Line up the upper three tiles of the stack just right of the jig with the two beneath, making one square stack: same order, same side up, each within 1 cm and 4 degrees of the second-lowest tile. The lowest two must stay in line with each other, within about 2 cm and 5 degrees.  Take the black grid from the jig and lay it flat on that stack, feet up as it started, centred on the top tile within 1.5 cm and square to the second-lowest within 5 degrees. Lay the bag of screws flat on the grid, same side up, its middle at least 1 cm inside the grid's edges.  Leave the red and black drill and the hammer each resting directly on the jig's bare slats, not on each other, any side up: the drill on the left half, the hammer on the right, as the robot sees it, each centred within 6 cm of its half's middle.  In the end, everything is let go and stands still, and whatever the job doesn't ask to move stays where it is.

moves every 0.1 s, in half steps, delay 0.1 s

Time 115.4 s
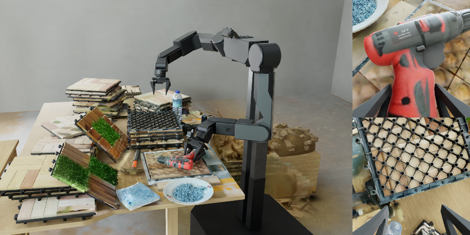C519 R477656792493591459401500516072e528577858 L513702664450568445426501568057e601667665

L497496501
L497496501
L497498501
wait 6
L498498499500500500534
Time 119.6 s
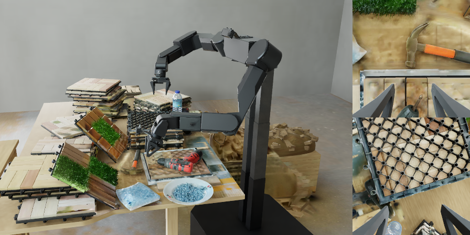C519 R477656792493591459401500516072e528577858 L462691658457590491483502598049e558645643

L473498499503504499500
L478502503503506497500
L477500501503506497500
L478496501
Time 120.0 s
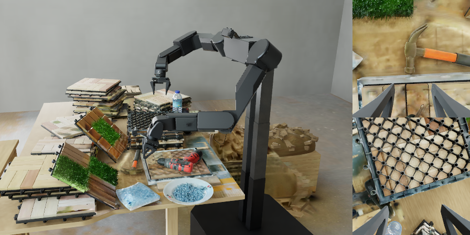C519 R477656792493591459401500516072e528577858 L458693658459591493487501599049e554643644

L480496502
L481498506503504499500
L478496508504506499500
L476494502502504501500
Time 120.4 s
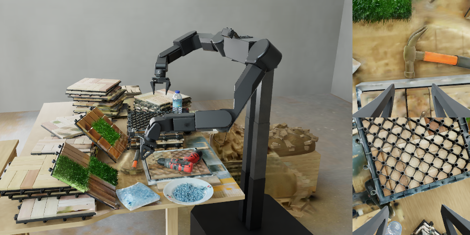C519 R477656792493591459401500516072e528577858 L456694657460592495489500599049e551641644

L484494503
L491494508
L492492510
L492492510
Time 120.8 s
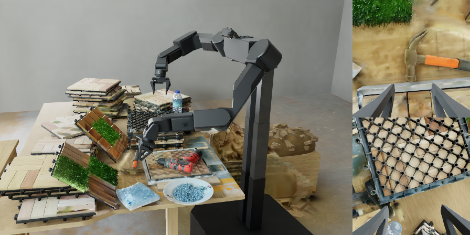C519 R477656792493591459401500516072e528577858 L455695656460592495490500599049e550640644

L492492510
L492492510
L493492508
L495494503
L497498501
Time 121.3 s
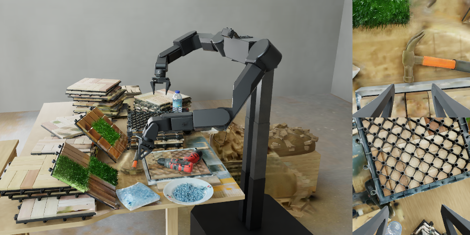C519 R477656792493591459401500516072e528577858 L454694657460591496490500600049e549639645

hold
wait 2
L497512497501502498500
L494524494
L495530490
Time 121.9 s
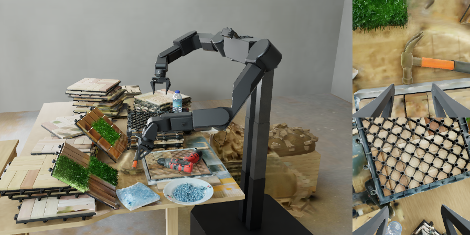C519 R477656792493591459401500516072e528577858 L453695658459591497492499600049e548639645

L499532491500498494500
L499532491500500494500
L495528490
L499530489
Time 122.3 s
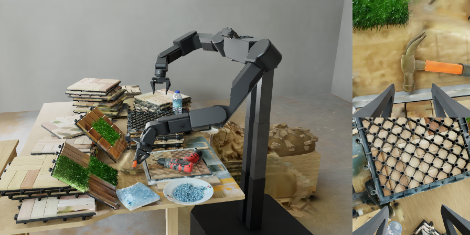C519 R477656792493591459401500516072e528577858 L451700657461592498492499600049e545637647

L501532492500498494500
L502532494
L499528496
L502528494
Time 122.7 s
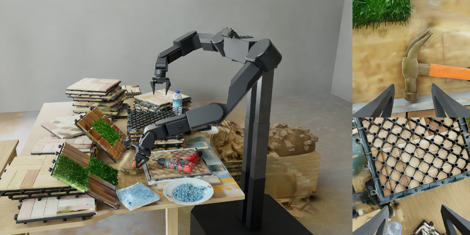C519 R477656792493591459401500516072e528577858 L450705656462592498492499600049e542635649

L506530494
L504528495
L503524497
L503522497
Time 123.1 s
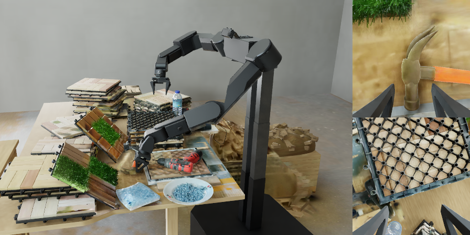C519 R477656792493591459401500516072e528577858 L450710655462593498492499600049e539633651

L503522497
L506514496499500497460
L508508496501500498460
L504504499500500500466
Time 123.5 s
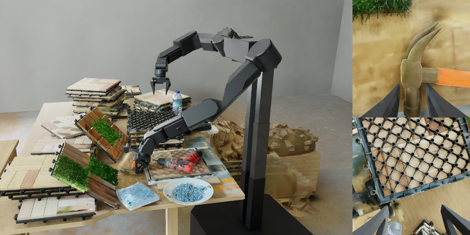C519 R477656792493591459401500516072e528577858 L450713655463593497492500600027e537631653

L505504497500500500480
L505506497500500500480
L505504497500500500480
L503502497
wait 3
L501492498
L499480496
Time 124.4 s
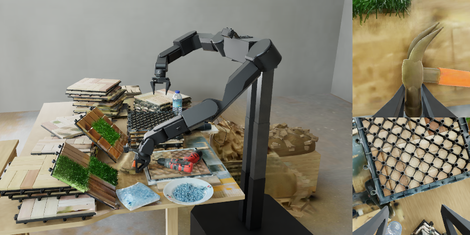C519 R477656792493591459401500516072e528577858 L450713656463593498492499600020e537632653

L496468488
L491458478
L489452475
L489448475
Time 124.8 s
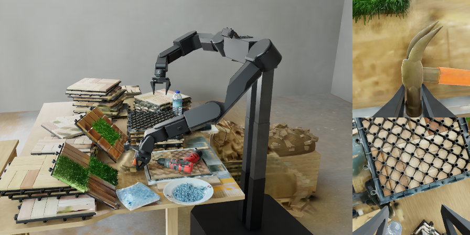C519 R477656792493591459401500516072e528577858 L451709655464593498494500600021e540634650

L490444473
L491440472
L489436471500498506490
L486436472502498507490
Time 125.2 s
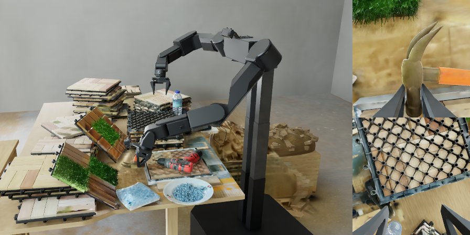C519 R477656792493591459401500516072e528577858 L453702652466594498494500600021e544635646

L485454482502498507490
L485472487500498506490
L489480490
L489482490
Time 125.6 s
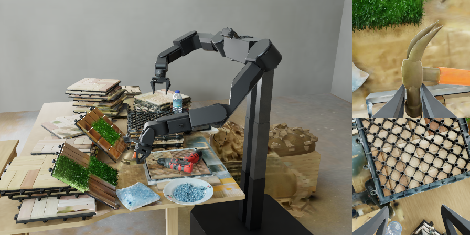C519 R477656792493591459401500516072e528577858 L452697650465594498494499600021e545634643

L489482490
L489482490
L489482490
L491484490
L492486491
L494488494
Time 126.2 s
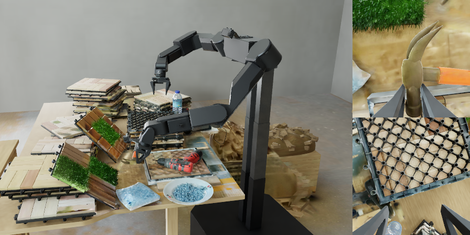C519 R477656792493591459401500516072e528577858 L452696649464593498493499600021e545634643

L494492498
hold
hold
hold
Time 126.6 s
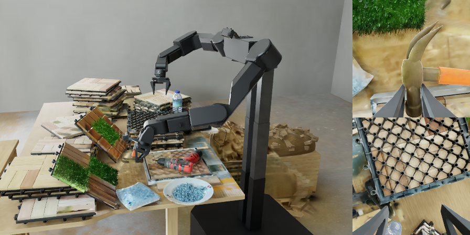C519 R477656792493591459401500516072e528577858 L451695649463593498493499600021e545634642

hold
L509494511500516500490
L518488521500532500490
L525484521500536500490
L534496524501536498490
L536502531499538497490
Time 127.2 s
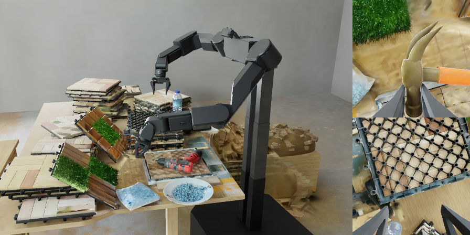C519 R477656792493591459401500516072e528577858 L452690651462592506513499599021e547633638

L537504534499538496490
L538504532501538496490
L537502527501538496490
L536502525499536496490
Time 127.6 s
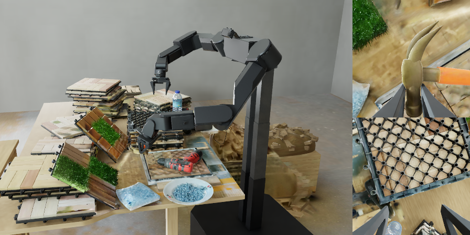C519 R477656792493591459401500516072e528577858 L457687657465592516540499592020e550632634

L530500525499536497490
L523500533500536500490
L518502535500536500490
L518510540498538499490
